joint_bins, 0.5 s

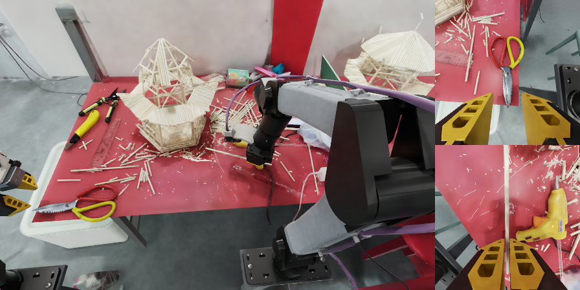R joints 4 87 58 -58 -8 -62, 259 -268 78, 4 15 -99, 92 -39 -2, 3. L joints 26 81 46 -72 34 118, 180 295 88, 3 -61 -79, -100 -6 1, 40. Camera -83 -118 589, 61 -8 -79, -9 -100 4

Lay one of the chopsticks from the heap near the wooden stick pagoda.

185 124 118 138 129 149 0 128 128 128 128 128 128 111
